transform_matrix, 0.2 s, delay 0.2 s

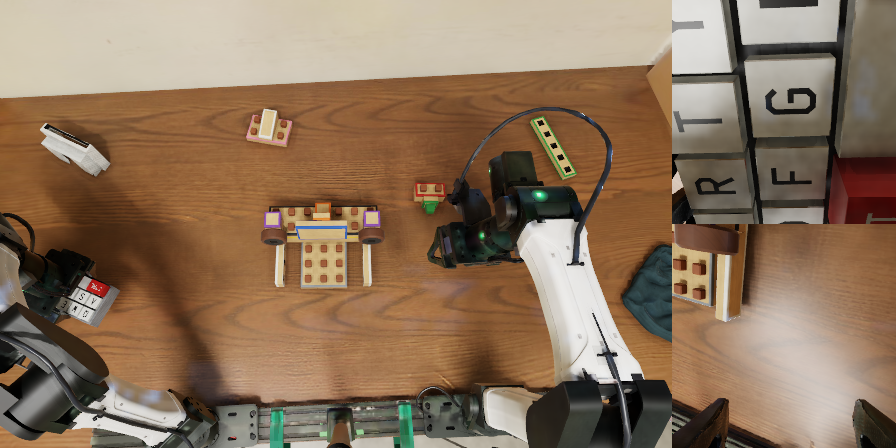R 262 -197 173, 6 36 -93, 11 -93 -36, 58. L 240 477 97, -5 1 -100, 91 -42 -5, 76. Camera 48 -5 911, 35 0 -94, -4 -100 -1
right matrix: 0.992 0.113 0.056 0.262 0.085 -0.928 0.363 -0.197 0.093 -0.355 -0.930 0.173; gripper: 0.058
left matrix: 0.416 0.908 -0.048 0.240 0.909 -0.416 0.013 0.477 -0.008 -0.049 -0.999 0.097; gripper: 0.076

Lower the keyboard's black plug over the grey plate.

right matrix: 0.989 0.128 0.071 0.263 0.091 -0.917 0.388 -0.194 0.114 -0.377 -0.919 0.182; gripper: 0.060
left matrix: 0.762 0.647 0.041 0.246 0.645 -0.763 0.050 0.463 0.064 -0.012 -0.998 0.140; gripper: 0.035
